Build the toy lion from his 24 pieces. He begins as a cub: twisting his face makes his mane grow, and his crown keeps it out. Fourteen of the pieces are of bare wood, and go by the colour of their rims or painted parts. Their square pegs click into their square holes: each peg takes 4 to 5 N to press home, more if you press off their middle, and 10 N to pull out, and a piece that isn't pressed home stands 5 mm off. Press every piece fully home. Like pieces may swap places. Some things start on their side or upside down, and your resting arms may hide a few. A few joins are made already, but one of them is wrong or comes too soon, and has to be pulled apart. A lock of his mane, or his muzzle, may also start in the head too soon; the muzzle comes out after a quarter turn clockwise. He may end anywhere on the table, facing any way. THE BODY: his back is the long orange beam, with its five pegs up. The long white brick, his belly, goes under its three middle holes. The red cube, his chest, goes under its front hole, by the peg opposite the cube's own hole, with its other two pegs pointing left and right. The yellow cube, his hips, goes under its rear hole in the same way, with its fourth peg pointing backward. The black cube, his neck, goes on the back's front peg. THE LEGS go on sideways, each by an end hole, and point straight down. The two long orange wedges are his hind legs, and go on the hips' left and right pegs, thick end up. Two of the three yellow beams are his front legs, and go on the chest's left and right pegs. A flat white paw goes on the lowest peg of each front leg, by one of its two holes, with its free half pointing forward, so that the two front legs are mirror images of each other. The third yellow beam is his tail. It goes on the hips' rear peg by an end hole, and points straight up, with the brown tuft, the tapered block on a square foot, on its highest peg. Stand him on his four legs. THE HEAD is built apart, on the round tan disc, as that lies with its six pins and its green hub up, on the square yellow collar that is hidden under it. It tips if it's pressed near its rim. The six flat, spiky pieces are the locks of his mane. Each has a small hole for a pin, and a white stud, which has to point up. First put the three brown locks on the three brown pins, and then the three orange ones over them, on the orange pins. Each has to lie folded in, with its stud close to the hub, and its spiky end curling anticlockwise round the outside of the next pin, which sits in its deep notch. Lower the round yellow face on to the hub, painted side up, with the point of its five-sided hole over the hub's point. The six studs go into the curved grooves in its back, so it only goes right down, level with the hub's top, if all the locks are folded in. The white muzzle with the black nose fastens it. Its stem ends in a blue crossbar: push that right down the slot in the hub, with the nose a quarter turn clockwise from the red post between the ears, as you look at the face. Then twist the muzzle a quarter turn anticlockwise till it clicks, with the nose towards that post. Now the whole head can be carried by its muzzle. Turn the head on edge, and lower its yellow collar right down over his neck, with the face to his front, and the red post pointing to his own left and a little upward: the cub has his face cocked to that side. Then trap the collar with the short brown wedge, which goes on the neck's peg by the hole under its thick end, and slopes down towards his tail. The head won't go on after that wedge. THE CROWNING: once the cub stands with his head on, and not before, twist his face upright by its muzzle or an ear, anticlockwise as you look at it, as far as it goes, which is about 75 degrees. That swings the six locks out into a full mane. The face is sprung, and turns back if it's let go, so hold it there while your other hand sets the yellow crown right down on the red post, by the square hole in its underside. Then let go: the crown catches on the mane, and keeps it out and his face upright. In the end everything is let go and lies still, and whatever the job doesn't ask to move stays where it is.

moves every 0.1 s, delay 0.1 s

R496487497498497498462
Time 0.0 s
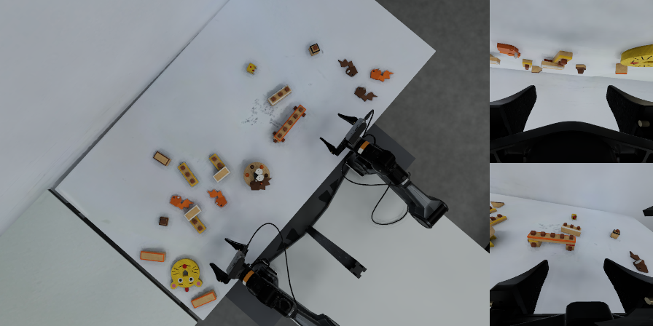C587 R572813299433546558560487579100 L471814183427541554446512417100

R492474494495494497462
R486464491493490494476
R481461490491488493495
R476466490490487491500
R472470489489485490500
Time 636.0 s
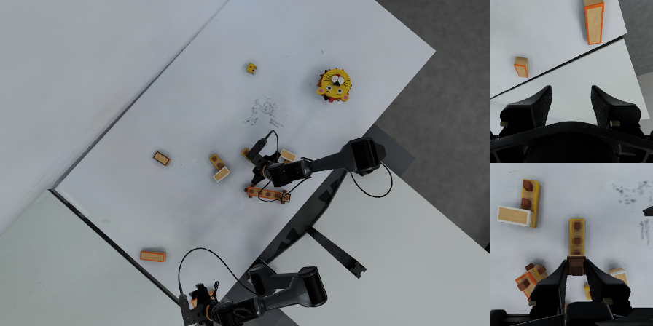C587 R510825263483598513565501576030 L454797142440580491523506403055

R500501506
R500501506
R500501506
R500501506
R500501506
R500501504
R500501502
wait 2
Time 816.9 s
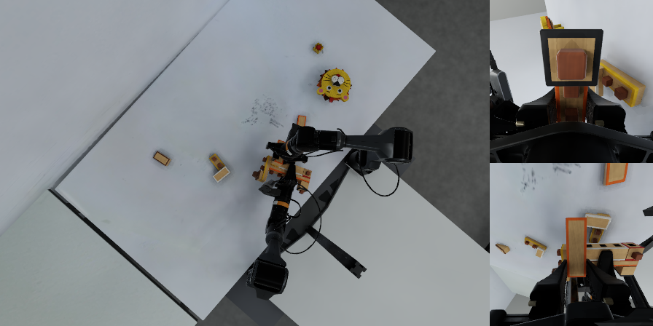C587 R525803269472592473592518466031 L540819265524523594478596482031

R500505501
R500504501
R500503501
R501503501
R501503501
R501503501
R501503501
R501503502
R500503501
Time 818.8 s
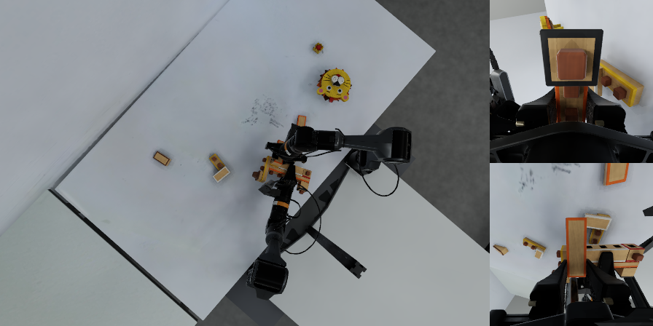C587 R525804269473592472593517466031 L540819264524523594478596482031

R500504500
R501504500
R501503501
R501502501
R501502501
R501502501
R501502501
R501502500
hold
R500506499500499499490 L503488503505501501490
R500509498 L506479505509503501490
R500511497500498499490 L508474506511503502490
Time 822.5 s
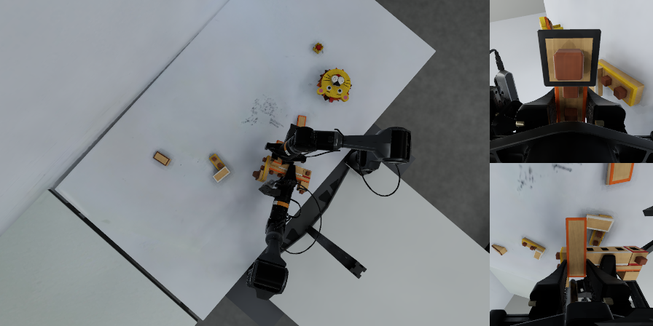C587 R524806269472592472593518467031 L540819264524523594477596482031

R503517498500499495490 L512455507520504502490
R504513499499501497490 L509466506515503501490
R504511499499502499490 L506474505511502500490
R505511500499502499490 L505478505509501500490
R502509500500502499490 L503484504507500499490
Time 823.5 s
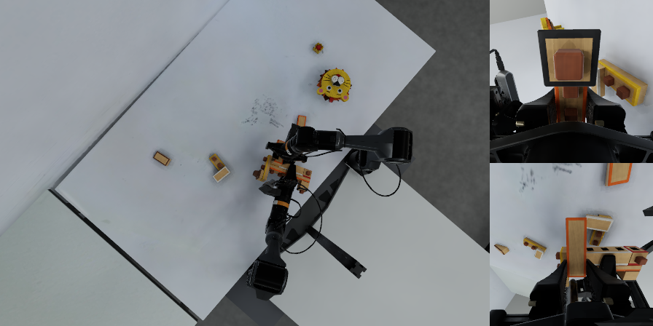C587 R525805269471592473592519466031 L540818265525523594476596483031

R497501499502500498490 L497504499499498497490
R497499499 L496507498498497497490
R497501499 L496508498497497498490
R497502499 L496509497497498498490
R497503498 L496510497496498498490
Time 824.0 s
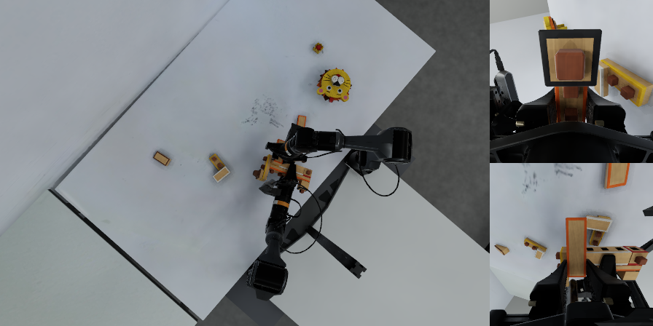C587 R524804270473593475593518467031 L540817265525521595477596485031

R498503498 L496510497496498498490
R498503498 L496510497496498498490
R497503498 L496510497496498498490
R497503498 L496510497496498498490
R498503498 L496510497496498498490
R498503498 L496510497497498498490
R498499499501500500490 L496511497496497498490
R498497500502501501490 L495512496495497498490
R499494500 L495514496495497498490
R499493501 L495515496494497498490
R497495499 L494517495493497498490
R494497498500500502490 L492521494491496498490
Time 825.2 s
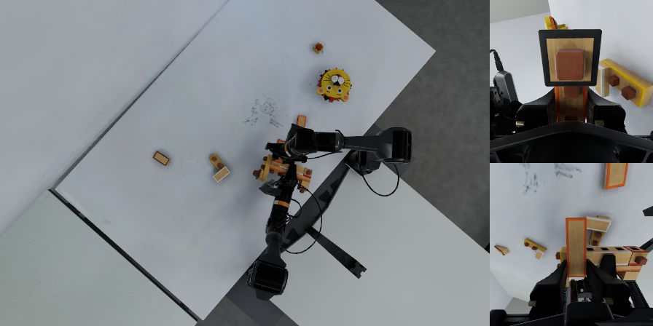C587 R525804270473593476593518467031 L540817265525520595477596485031

R494498498 L492522494491496498490
R494497498 L492521494491496498490
R494497498 L493521494491496498490
R495497498 L493521494491496498490
R495497498 L493521494491496498490
R495497498 L493521494492497498490
R495497498 L493521494492497498490
R495497498 L493521494491496498490
R495497498 L493521494491496498490
R495497499 L493521494492497498490
R496497499 L493521494492497498490
R496498499 L494521494492497498490
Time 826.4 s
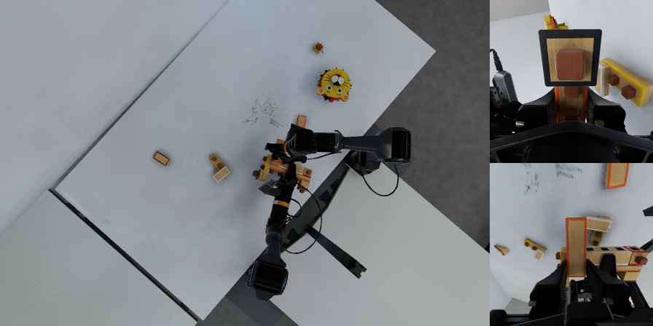C587 R524804269473593476593519468031 L540817265524521595478596485031

R497498499 L494521494491497498490
R497498499 L494521494491497498490
R497498499 L494521494491497498490
R497498499 L494521494491497498490
R497498499 L494521494491497498490
R497498499 L494521494491497498490
R497498499 L494521494491497498490
R498498500 L495520494492497498490
R498497500 L495519494493498499490
R499497500 L496517495493498499490
R499496500 L497517495493499499490
R499496500 L496517495493498499490
R499496500 L496517495494499499490
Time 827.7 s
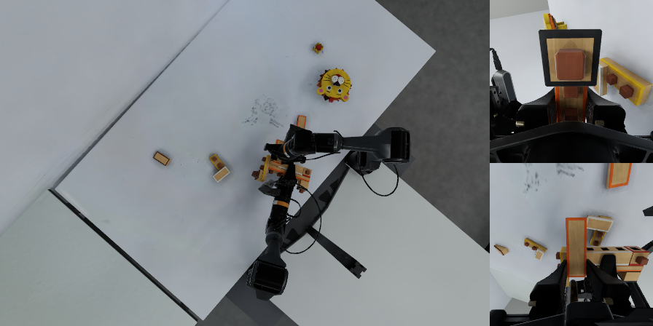C587 R524804269473593477593519468031 L539817265523521595478596484031

R499496500 L496517495494499500490
R499496501 L496517495494498500490
R500496501 L497517495494499500490
R500497500 L497517495493499500490
R499498500500499500490 L497517495494499499490
R499500499500499499490 L497517495494499499490
R499500499500499499518 L497516495494499500490
R500499499499499499518 L497516495494499500490
R500499500500499500514 L498516496494499500490
R504502501 L497516496494499501490
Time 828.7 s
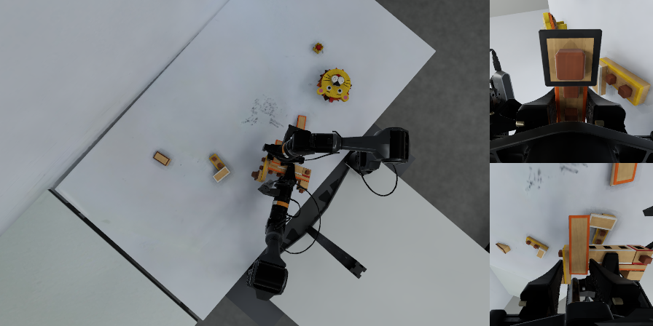C587 R522803268472593476593520468047 L539817265523522595480596483031

R506503502500499497500 L498516496494499501490
R507503502500499497500 L497515496494499501490
R507503502500499497500 L497515496495499501490
R508492506502498497500 L497514496495499501490
R508479511503498498500 L497514496495499501490
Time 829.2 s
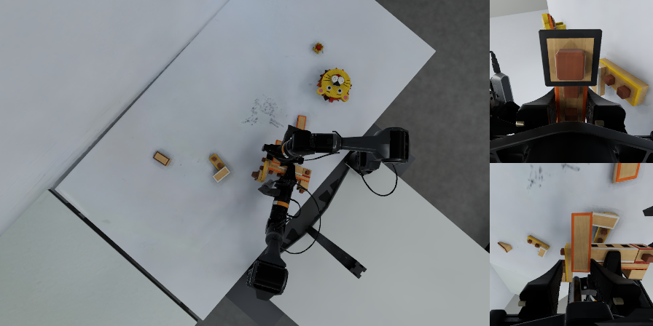C587 R521803268471592475592521468047 L539818265523522595480596482031

R498476513506493500500 L497514496495499501490
R488477513509489502500 L497514496495499501490
R476485514512485503500 L497515496495499501490
R472496513514483501500 L497513496495499501490
R469505511516482499500 L498510497497499500490
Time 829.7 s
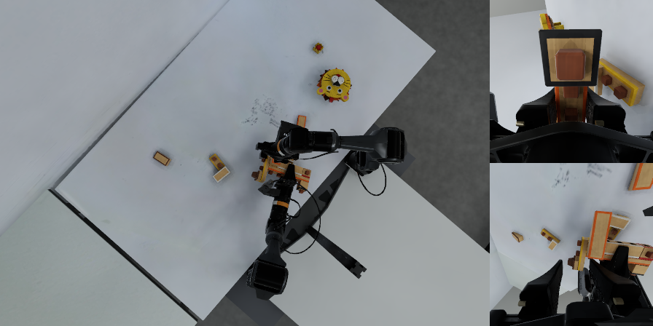C587 R513793270466592479593529479047 L539819264523524594480596481031

R467510509516481499500 L498507498
R481510508512486497500 L498506498
R482513507512486497500 L497504499
R477515507513485497500 L497503499
R483513507511488496500 L497503499
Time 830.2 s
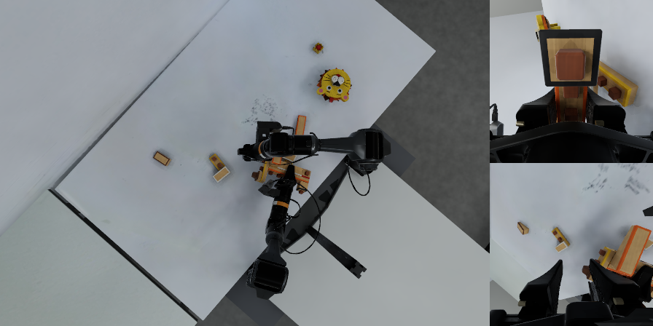C587 R499795271466593486594534504047 L539821264523525594479596479031

R481515507512487496500 L497503499
R478517507513485496500 L497503499
R485514506511487496500 L497503499
R483517506512486496500 L498503499
R479520506514485496500 L498502500
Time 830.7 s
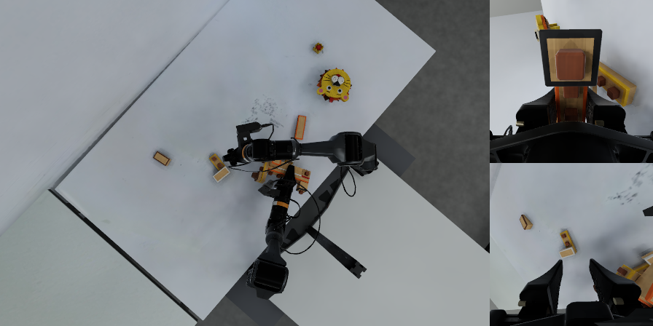C587 R487800270467594492591533525047 L539821264523526594479596479031

R485516506512488496500
R485520505512488496500
R482522505513486497500
R485519505512488497500
R485523505512488497500
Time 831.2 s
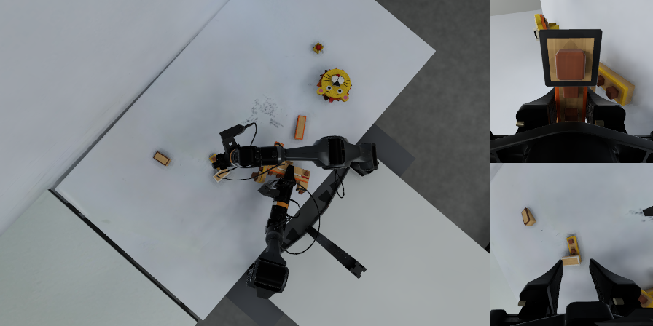C587 R476807269468595499585529544047 L539821264522526594480596478031

R485523505511489498500
R485524505511489498500
R491518505509492498500
R495515506508494497500
R497513507507495496500
